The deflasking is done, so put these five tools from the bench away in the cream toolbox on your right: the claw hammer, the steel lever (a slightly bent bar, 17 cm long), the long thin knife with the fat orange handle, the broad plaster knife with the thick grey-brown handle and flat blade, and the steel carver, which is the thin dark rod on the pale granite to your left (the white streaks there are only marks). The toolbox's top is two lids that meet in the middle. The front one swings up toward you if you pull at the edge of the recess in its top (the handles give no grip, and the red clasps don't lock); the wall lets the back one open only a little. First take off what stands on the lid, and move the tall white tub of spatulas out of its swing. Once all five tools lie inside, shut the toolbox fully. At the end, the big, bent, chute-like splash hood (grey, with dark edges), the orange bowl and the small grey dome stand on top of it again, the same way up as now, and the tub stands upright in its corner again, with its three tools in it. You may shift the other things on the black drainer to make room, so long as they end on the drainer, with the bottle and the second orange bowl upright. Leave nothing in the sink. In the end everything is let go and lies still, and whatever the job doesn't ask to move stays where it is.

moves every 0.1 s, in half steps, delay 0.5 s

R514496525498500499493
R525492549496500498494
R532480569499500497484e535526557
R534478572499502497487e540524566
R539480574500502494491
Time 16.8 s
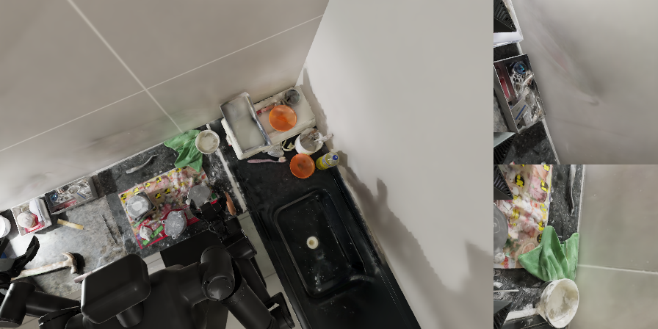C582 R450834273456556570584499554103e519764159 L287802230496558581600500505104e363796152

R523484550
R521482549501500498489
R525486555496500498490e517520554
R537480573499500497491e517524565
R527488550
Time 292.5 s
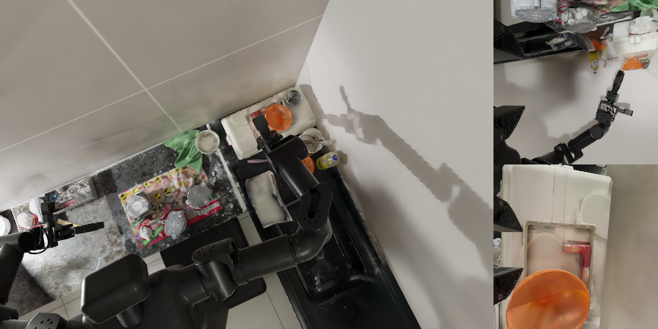C582 R520824328493591542589487544041e547711240 L357809235599502517504400492054e306752168

R495534422499500508500e496484498
R497538417497500507500
R495538416497502507500
R494534420499502508500
R494536420498502510500
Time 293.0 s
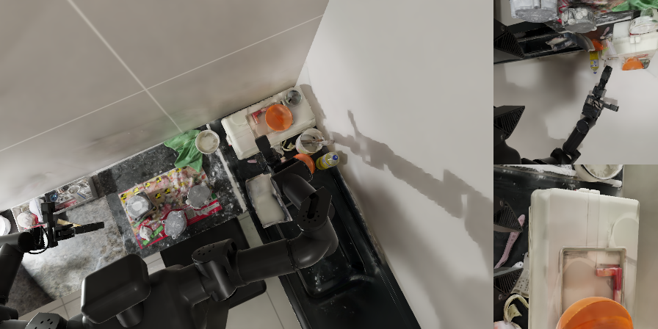C582 R518831311486589543590494543041e548705236 L357809235599502517504400492054e306752168

R494538420498502510500
R492538419498500510500
R492536419497502507500
R495538422497502507500
R494536424498502510500
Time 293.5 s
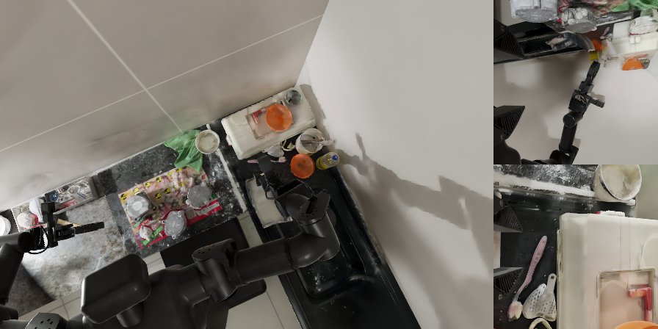C582 R516838294479587544591501542041e548704235 L357809235599502517504400492054e306752168

R498538424499502508500
R498536430498502506500
R499532439498502506500
R500524452
R503518465499500502500
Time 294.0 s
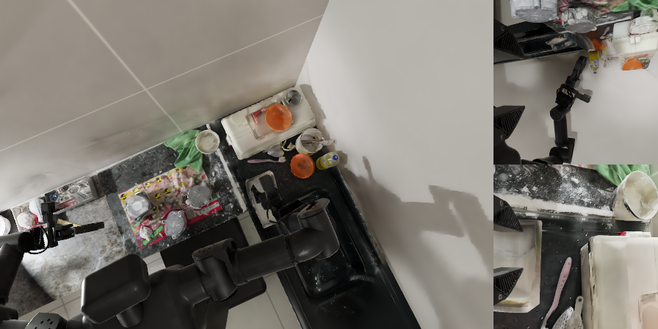C582 R512846277471584545591509541041e549711235 L357809235599502517504400492054e306752168

R500512474
R500512474499500502500
R501512477
R503510477499500502500
R501508481
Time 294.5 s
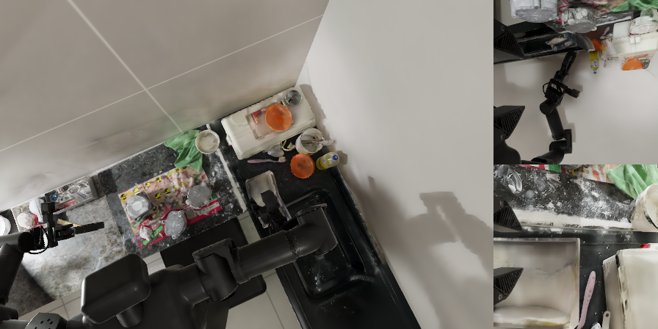C582 R511853264466582546590515540041e550720235 L357809235599502517504400492054e306752168

R502510479497500501500
R501508481
R500508483499502502500
R500504489
R501504492
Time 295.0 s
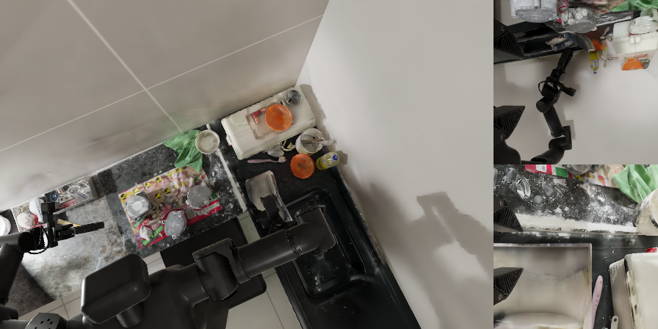C582 R510855260464581546590517540041e550724235 L357809235599502517504400492054e306752168

R504502495
R504502495
R504500495
R502500494
hold
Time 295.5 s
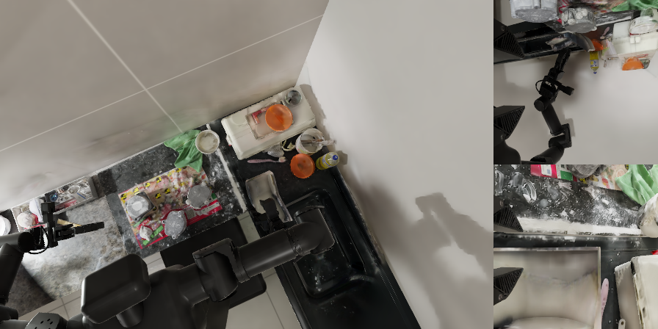C582 R510856257463581546590518540041e550727235 L357809235599502517504400492054e306752168

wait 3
R493516508
R487532516
R480540529
R481536531
R482532527504500500500
R487526523
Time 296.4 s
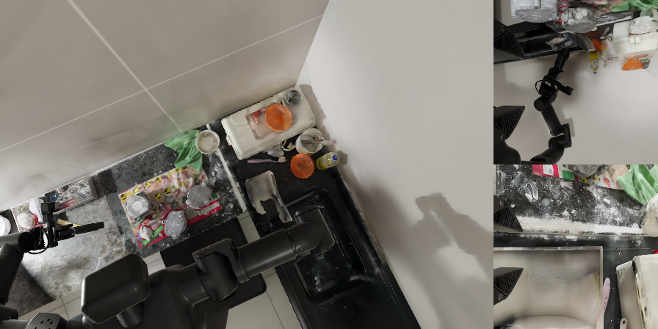C582 R510857257464581545590518540041e550728235 L357809235599502517504400492054e306752168

R489518517
R493514517
R494514515
R494512515
R494512515
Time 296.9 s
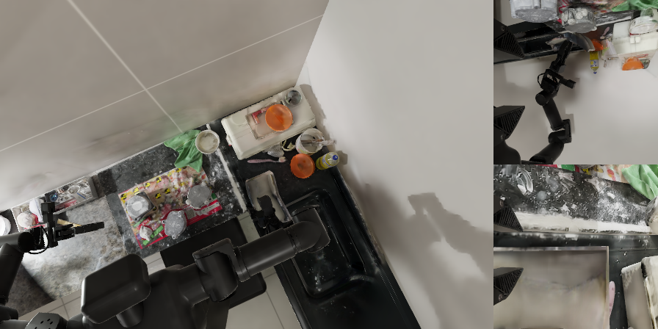C582 R506866260464581546590517540041e549735235 L357809235599502517504400492054e306752168

R491512516
R490512515
R493506512
R495502507500498500460
R498500506500498500460
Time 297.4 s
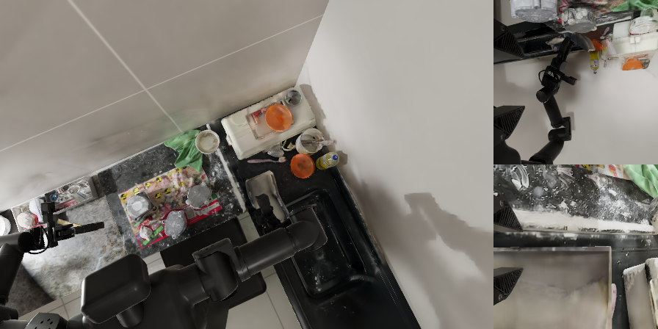C582 R505869263464581546590517540041e548739235 L357809235599502517504400492054e306752168

R497498507501500503468
R495498507501500503488
R496498505
R497498503
R497498503
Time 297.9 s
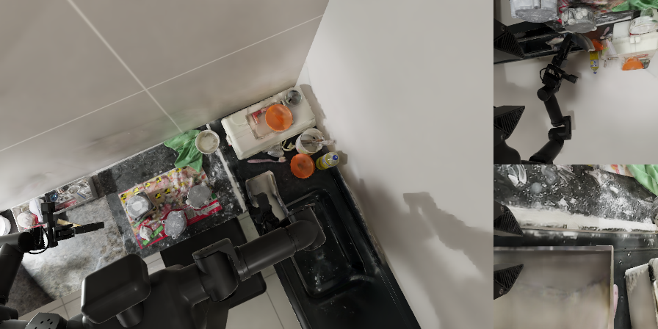C582 R504871264465582546590517540022e547740236 L357809235599502517504400492054e306752168

R497498503
R498498504
hold
hold
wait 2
R499472502
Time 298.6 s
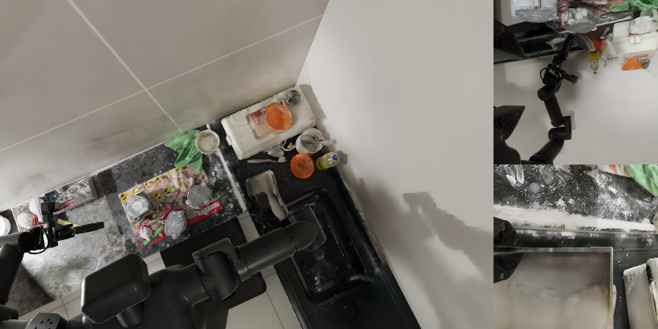C582 R504871264464581546590517540005e547740236 L357809235599502517504400492054e306752168

R498444504
R495422522503500499496
R490412535
R479416563507500499496
R473426582510500497496
R468432595510500497496
R467436599510500497496
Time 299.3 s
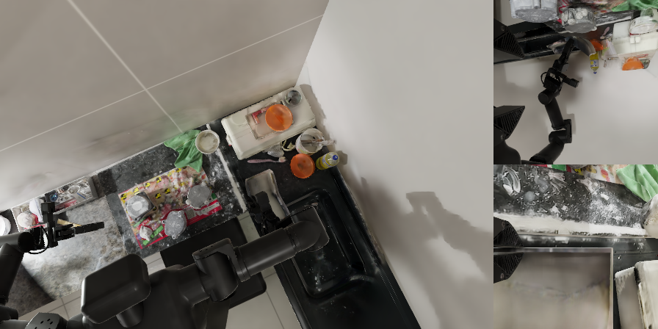C582 R503864265464581546590518540005e548733236 L357809235599502517504400492054e306752168

R465436602512500498496
R463436602512500498496
R468444590512500498496
R473452578510500497496e493488512
R477460568507500499496e493492512
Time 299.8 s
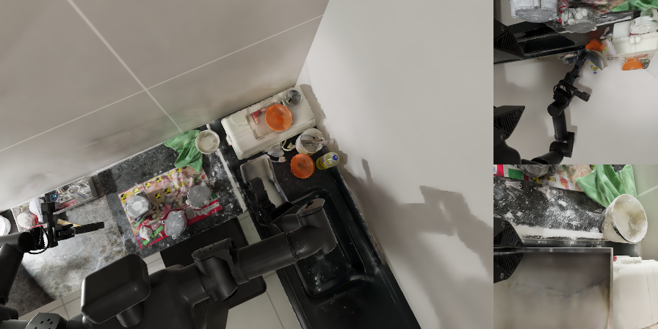C582 R498846281465580549590514542005e549717236 L357809235599502517504400492054e306752168

R486478540
R487484542505500498496
R483482558
R476472576507500499496
R485478552507500499496
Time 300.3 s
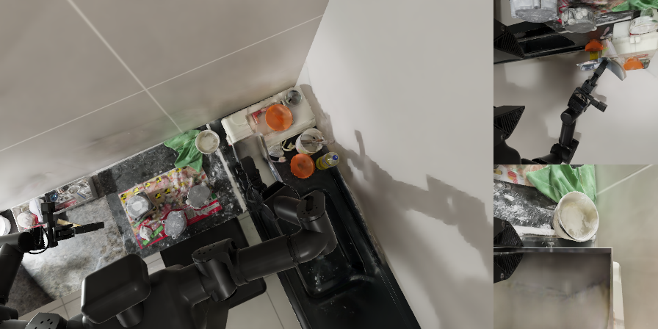C582 R490833303466577555590509543005e549713237 L357809235599502517504400492054e306752168

R485486552507502499496
R483494562505502498496
R475486578509500499496
R485486554507500499496
R485492552507502499496
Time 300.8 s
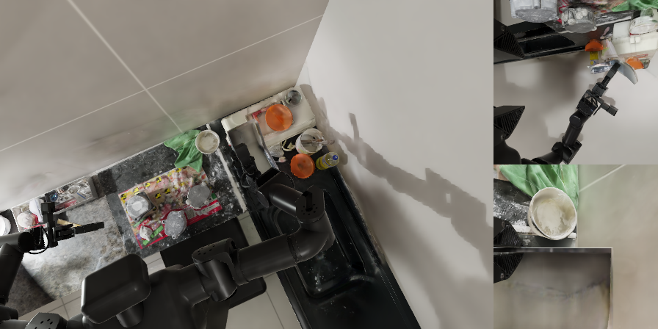C582 R486828315466575556589507544005e548715239 L357809235599502517504400492054e306752168

R483496564508502497496
R477492573509500499496
R484500567507500499496
R490512552
R492514542504500500496
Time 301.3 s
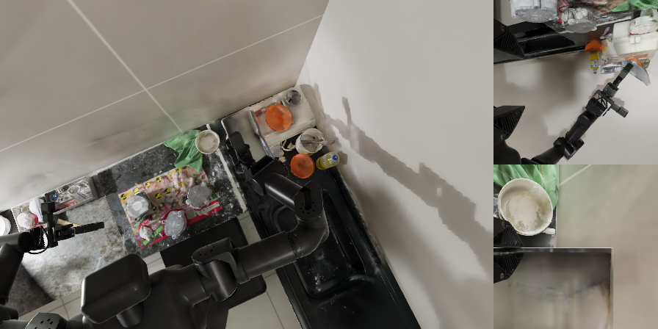C582 R481827327467574559589504545005e547722242 L357809235599502517504400492054e306752168

R495506528
R499508519
R501512513
R503514514
R502512512
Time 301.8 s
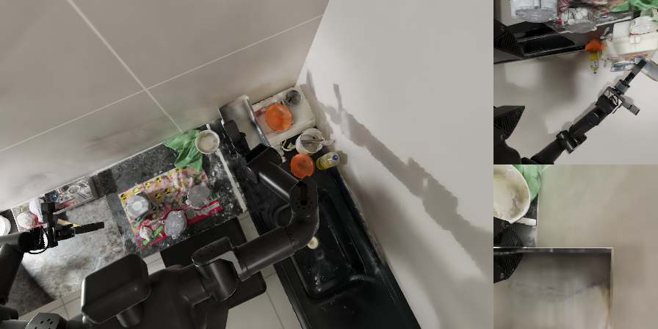C582 R478829341468572562589500545005e544733246 L357809235599502517504400492054e306752168

R503512510
R503512508
R503514510
R501508507
R500504504
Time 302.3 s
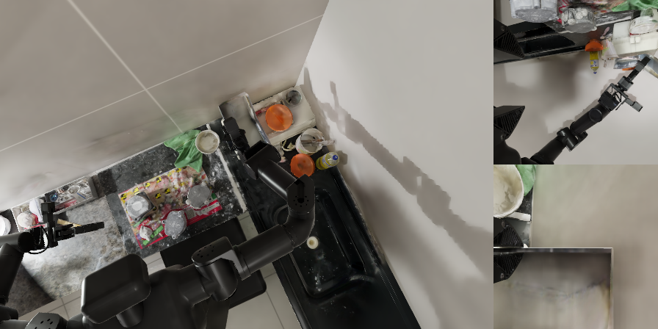C582 R478832344468571563589500545005e542737248 L357809235599502517504400492054e306752168

hold
hold
hold
hold
R499500502500500500535
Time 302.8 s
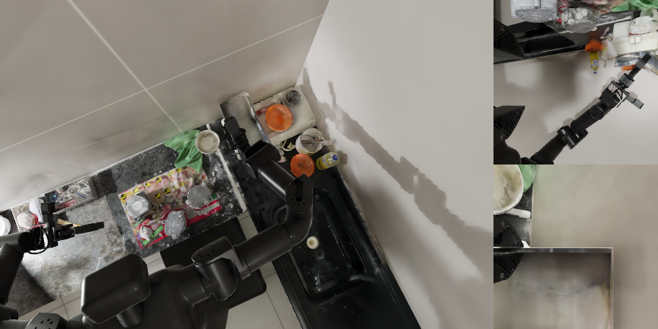C582 R478835346468571563589500545005e541739248 L357809235599502517504400492054e306752168

R500500500500500500535
R501500498500500500529
R500504496500500500512
R500504496
R500506494
R500504496
R500504496
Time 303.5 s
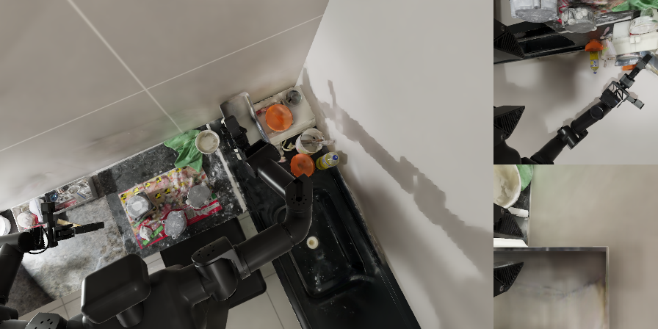C582 R478834347468570563589500545032e540740248 L357809235599502517504400492054e306752168

R510482480
R519462464
R522438446
R516426429
R501420423
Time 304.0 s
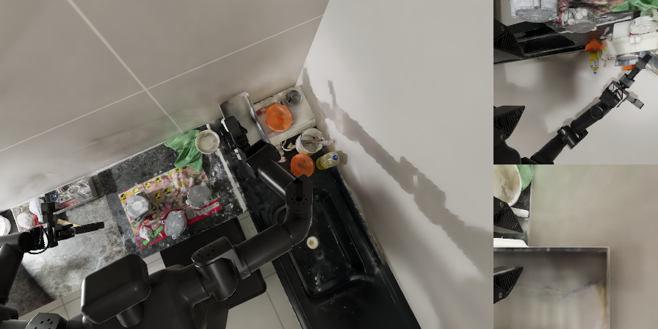C582 R478835346468570563589500545039e541738248 L357809235599502517504400492054e306752168

R491422421
R484434433
R488448445
R493470474
R499488493
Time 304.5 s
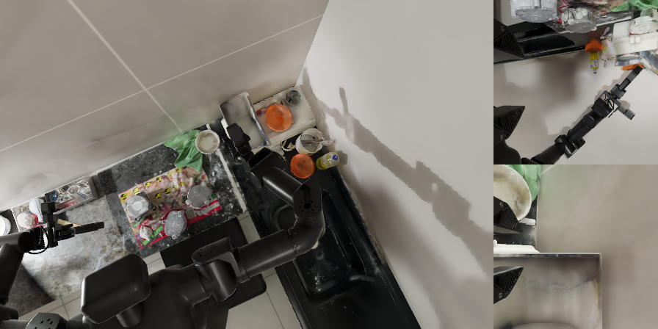C582 R481821334468570564589500545039e546723243 L357809235599502517504400492054e306752168

R501496503
R501496503
R502496505
R502496505
R501496503
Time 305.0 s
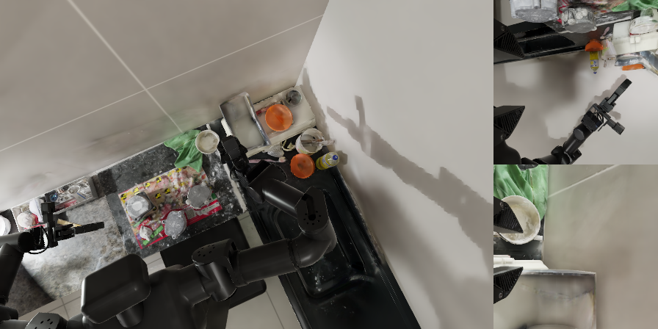C582 R478809321468571563589500545039e548708236 L357809235599502517504400492054e306752168

R501498503
hold
hold
hold
hold
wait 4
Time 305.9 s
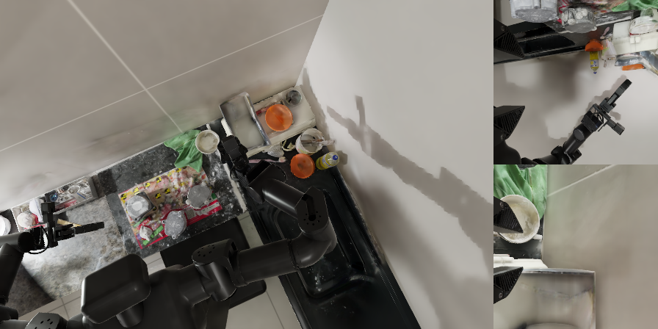C582 R478809322468571563589500545039e548707236 L357809235599502517504400492054e306752168

hold
hold
hold
hold
hold
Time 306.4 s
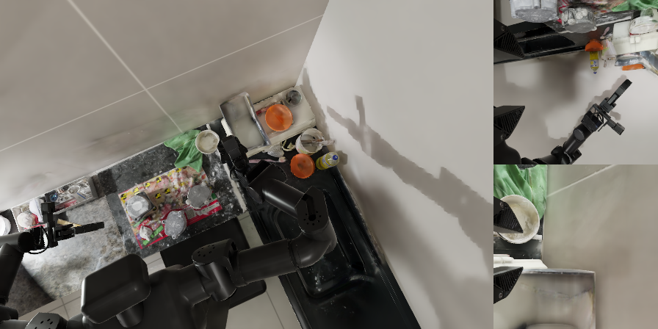C582 R478809322468571563589500545039e548707236 L357809235599502517504400492054e306752168

done
